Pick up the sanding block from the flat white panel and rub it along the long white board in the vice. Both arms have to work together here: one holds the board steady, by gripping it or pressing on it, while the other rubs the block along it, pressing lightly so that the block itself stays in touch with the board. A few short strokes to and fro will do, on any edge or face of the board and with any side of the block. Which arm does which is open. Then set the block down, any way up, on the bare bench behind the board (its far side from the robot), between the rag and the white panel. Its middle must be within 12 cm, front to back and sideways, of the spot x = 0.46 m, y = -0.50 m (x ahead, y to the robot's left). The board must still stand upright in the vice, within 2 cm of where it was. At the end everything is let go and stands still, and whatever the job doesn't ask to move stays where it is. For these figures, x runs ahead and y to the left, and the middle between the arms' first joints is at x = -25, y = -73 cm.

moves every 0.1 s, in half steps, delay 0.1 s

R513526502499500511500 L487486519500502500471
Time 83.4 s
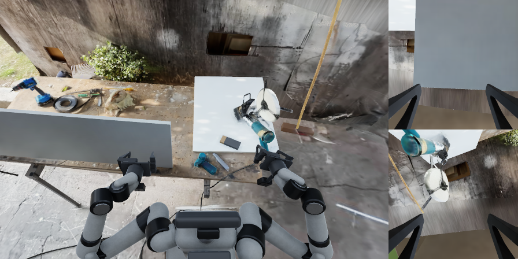C555 R572686352497538593405469510089e606730260 L446690350500540592400499500089e408726263

R530554503496502522500 L474468537501504502471
R540570502494502527500 L468458545501504504484
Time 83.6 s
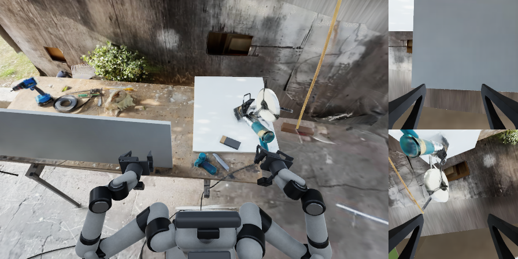C555 R574689352496537593407465510089e605732258 L444689352501541591400499501067e408725264

R525544499495502518500e470546490 L485470527
R521542508495502518500e475540499 L484472530499504502500
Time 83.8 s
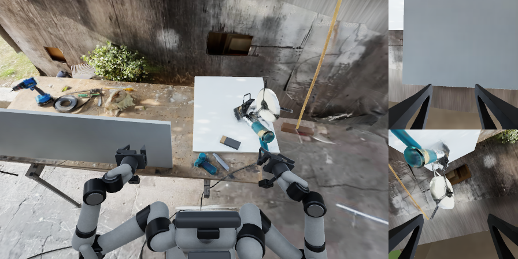C555 R577696353493539592410458511089e601738255 L441686356502541591400499502059e406721268

R520550517497502524500 L473464542494504502500
R526560517494502527500 L466456548492504502500
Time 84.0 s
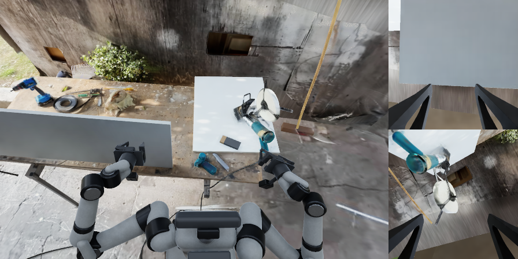C555 R579700354491540591413453512089e599741255 L439684359503542591400499504059e404718271

R521562521492502528500 L472458546489504505500
R517562530492504528500 L469458549486502502500
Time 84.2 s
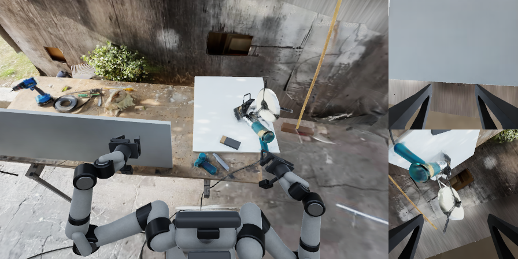C555 R580705355489541590416448513089e597744254 L437681363504545589400499505059e403713274

R515558529491504526500 L470460547486502502500
R509556531492502528500 L470464545484500501500
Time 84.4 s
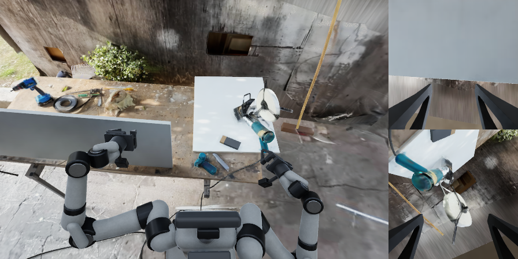C555 R582713359485543589422439516089e595746253 L432676369506551586400500507059e402705280

R509556537490504530500 L470462545479498500500
R508552535491504526500 L470464540482496501500
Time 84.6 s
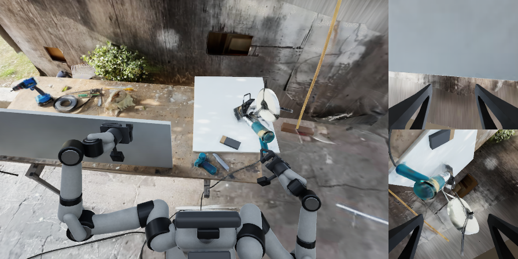C555 R583718363481544588429432519089e594747252 L429674374507557582400501507059e402698284

R505550538490504524500e500512513 L475466535482494501500
R501552544489506526500e503512518 L476470530479492498500
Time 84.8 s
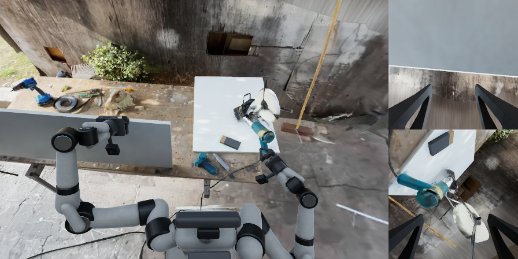C555 R583724366478545586435427522089e594748253 L425671378506563577400503506059e403690289

R504542541490508524500 L477470528483490499500
R500542542490508524500 L482470522485488500500
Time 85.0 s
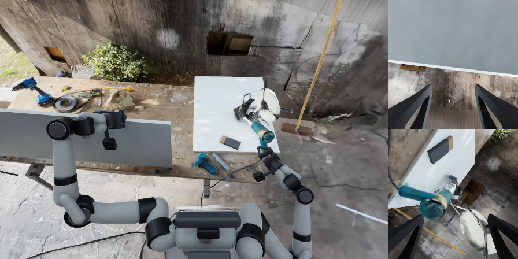C555 R582729371475547585442423526089e595749255 L422670381505570572400505502059e405683292

R494546548489506526500 L481476520483486499500
R492542542490506522500 L480478517485488500500
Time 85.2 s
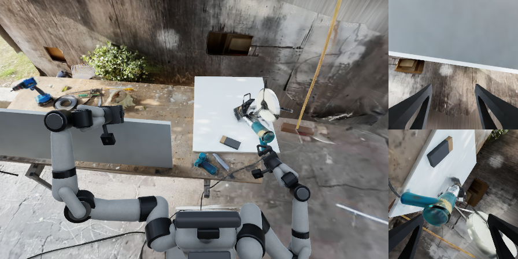C555 R581734375473548584450419530089e596749256 L420669384503574567400506497059e407677295

R492538544490508522500 L485476511489486499500e527434500
R485542548487510525500 L485480511487482498500e531432499
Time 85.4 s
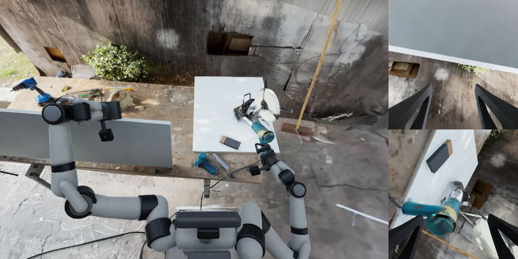C555 R580738379471549582457416534089e597749258 L417668386501578562401507492059e409671296

R486538544487508521500 L488476510489484499500
R482534543489510520500 L492476509491484498500
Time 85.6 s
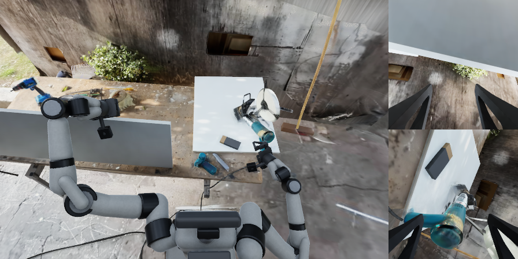C555 R578743384469550581466415539089e599749261 L415668387498582557401508485059e412665296

R477536549486512523500 L488484508488480495500
R477532540487510519500 L490490507490482495500
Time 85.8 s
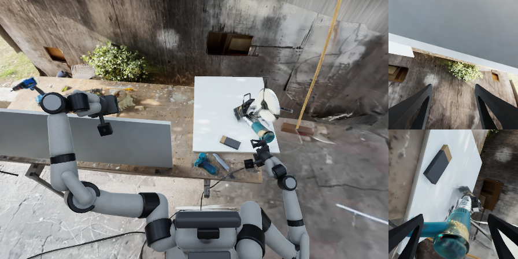C555 R575747388468551580474414545089e600748264 L414667388495584553403508479059e415660297

R473524542488512516500 L492486507493480498500
R466530546484516517500 L491488505491478497500
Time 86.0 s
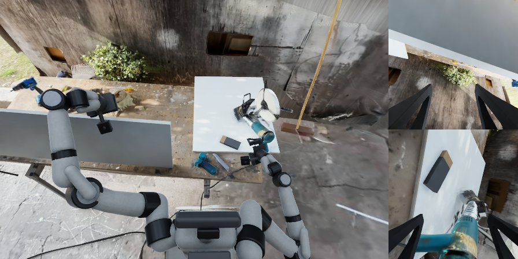C555 R573750392467553578482415550089e602747268 L412667388494587549404509472059e418656298

R465526538486512515500 L490490503491480498500
R460514535486514510500 L492490502494480500500
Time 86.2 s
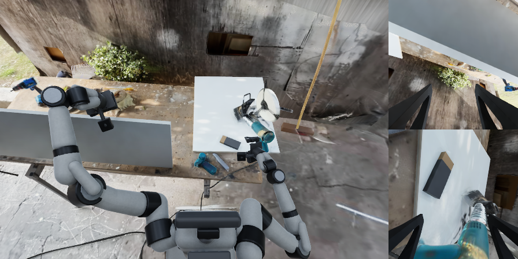C555 R569754397468556577491418556089e603746272 L411667389492589545407509465059e422653299

R453518537483518512500 L492492500493476498500
R452512527486512510500 L491494498493478498500
